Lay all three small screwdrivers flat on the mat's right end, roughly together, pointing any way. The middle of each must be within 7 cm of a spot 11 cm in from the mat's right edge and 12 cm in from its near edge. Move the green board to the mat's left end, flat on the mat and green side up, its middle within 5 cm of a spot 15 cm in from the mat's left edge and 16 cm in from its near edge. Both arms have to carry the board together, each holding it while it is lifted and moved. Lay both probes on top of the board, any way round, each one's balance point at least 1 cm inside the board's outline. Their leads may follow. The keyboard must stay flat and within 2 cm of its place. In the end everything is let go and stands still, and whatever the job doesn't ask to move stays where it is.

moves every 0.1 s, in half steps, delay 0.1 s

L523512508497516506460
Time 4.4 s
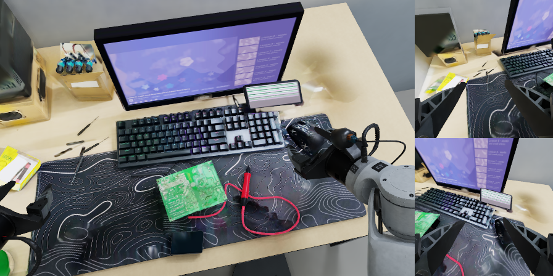C565 R552663328461560570588500548082e569647206 L407661299505559580600500493083e442649183

L548526515496530513460
L572542519492544519460
L587550522490554521474
L589550525489558524486
L586544528491558525500
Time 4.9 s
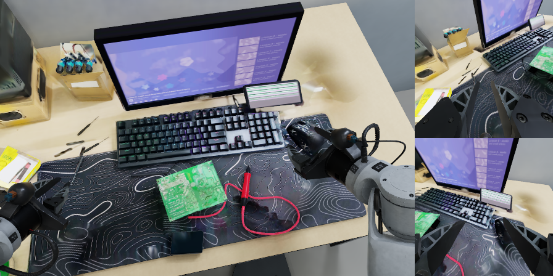C565 R552663328461560570588500548082e569647206 L423669304523565572591513460026e431646184

L588544528491556525500
L590544531492554523500
L588544530492556523500
L580542531493556525500
L568542529493554525500
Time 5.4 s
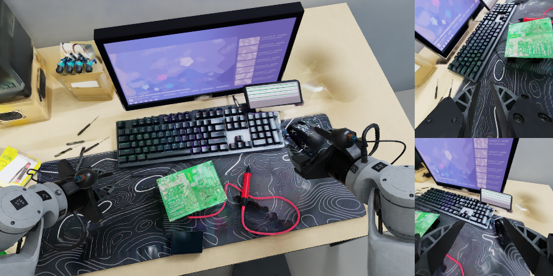C565 R552663328461560570588500548082e569647206 L446682310540577550555524420024e414644199

L560540525494552521500
L538536523497532514500
L521532520501512506500
L513520508
L506506501
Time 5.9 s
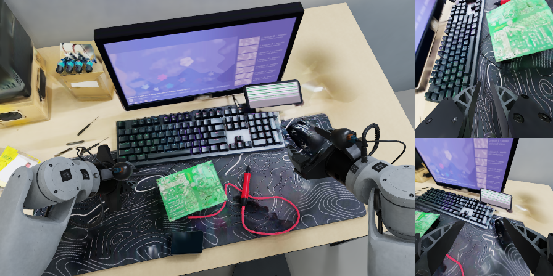C565 R552663328461560570588500548082e569647206 L457691315542583535526526407024e410643215

hold
hold
L501504504
L503506507
L505508505
L505508505
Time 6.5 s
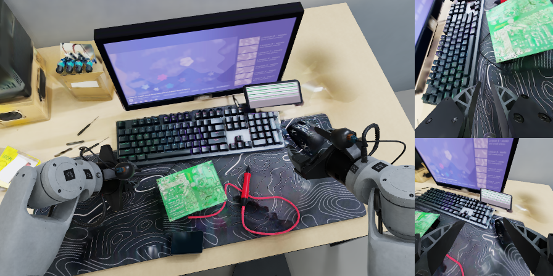C565 R552663328461560570588500548082e569647206 L458692315542583535526526407024e410644216

L505508505
L505508507
L505508507
L505508505
L505508505
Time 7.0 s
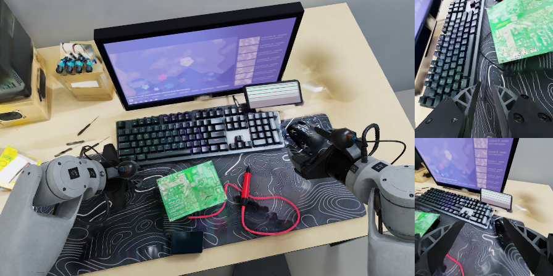C565 R552663328461560570588500548082e569647206 L459694317542583535526526407024e411645217

L505508505
L505510505
L506510503
L506510503
L506508503
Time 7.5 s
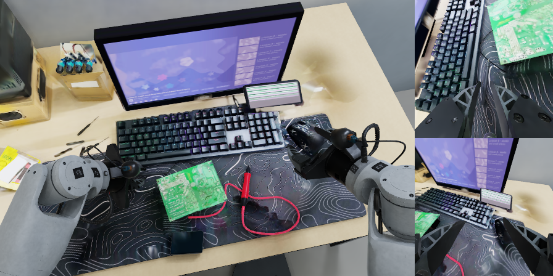C565 R552663328461560570588500548082e569647206 L460696317542583535526526407024e412645217

L504508503
L504510503
L502512502
L502508500
L500508500
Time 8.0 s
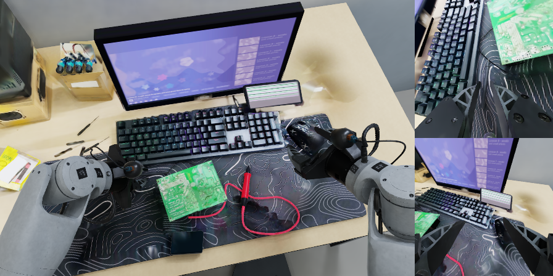C565 R552663328461560570588500548082e569647206 L460698318542583536526526407024e413646218

L502510500
L500514498
L500500500
L500500500500500500500
hold
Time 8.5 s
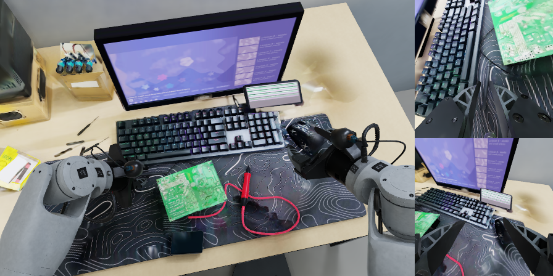C565 R552663328461560570588500548082e569647206 L461698319543583536526527407024e414646218

hold
L500502498500500500476
L500502498500500500476
L500500500500500500488
L500500500500500500492
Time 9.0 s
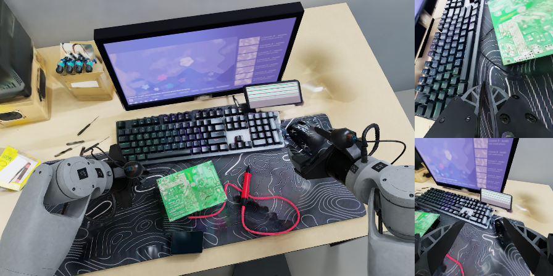C565 R552663328461560570588500548082e569647206 L461699319543583536526527407008e414646218

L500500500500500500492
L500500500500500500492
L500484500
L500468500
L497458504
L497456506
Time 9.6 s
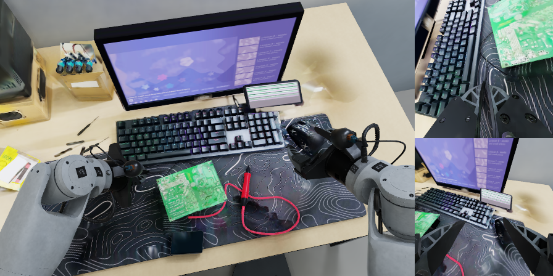C565 R552663328461560570588500548082e569647206 L461694318542583536526527407008e413646218

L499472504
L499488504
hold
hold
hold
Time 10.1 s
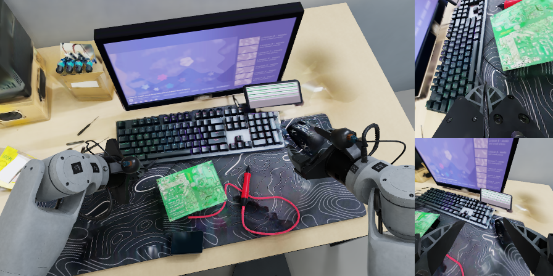C565 R552663328461560570588500548082e569647206 L461691319542583536526527407000e412645219

L500500500
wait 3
L489502494491480494522
L476506487482460487522
L475508483479456484516
L475510481477454483500
L481506484481458484500
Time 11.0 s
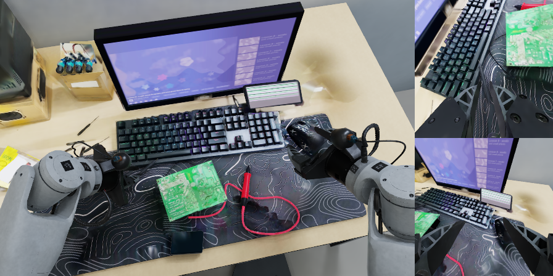C565 R552663328461560570588500548082e569647206 L455692317539584537552513416021e414646215

L483506485482462487500
L492506490489480492500
hold
hold
hold
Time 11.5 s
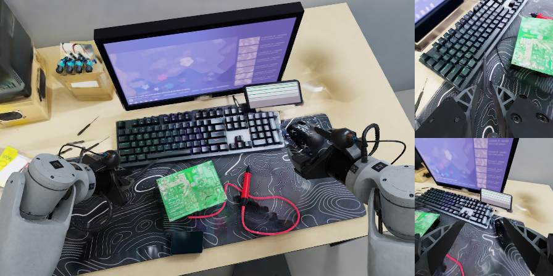C565 R552663328461560570588500548082e569647206 L452693314538585536569500427021e418648213

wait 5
L502502502
L503506505
L505508507
L507508507
L505506507
L505506507
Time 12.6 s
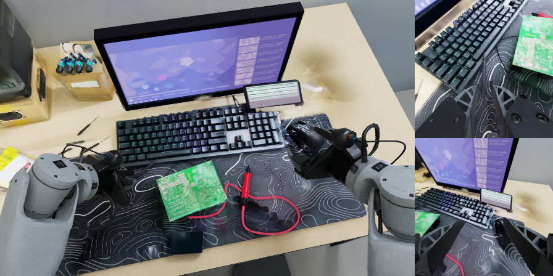C565 R552663328461560570588500548082e569647206 L453694315539585536569499428021e419649213

L503506507
L505508505e516508501
L503508505e518508501
L505506505
L503508505
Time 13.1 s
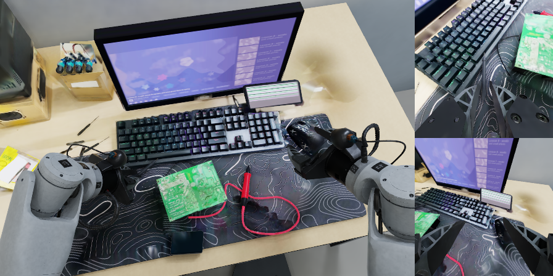C565 R552663328461560570588500548082e569647206 L455696316539585536569499427021e421650214

L503508507
L503506507
L501506504
L502508502
L502510502
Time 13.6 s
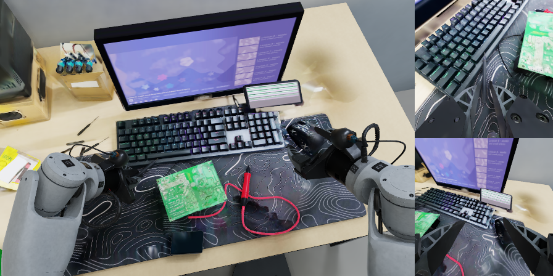C565 R552663328461560570588500548082e569647206 L455698317539585536569500428021e423651215

L502512500
L500512500e517506497
L500512500e517506497
L500500500
L500500500500500500500
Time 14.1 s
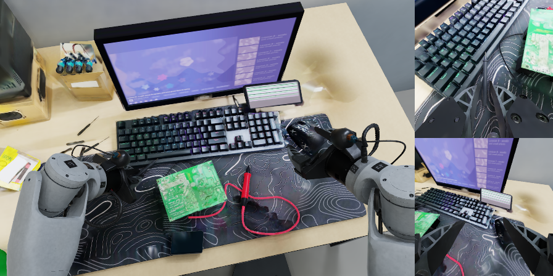C565 R552663328461560570588500548082e569647206 L456699318539584537569500427021e425651215

hold
hold
L498502502500500500478
L498502500500500500478
L500502500500500500490
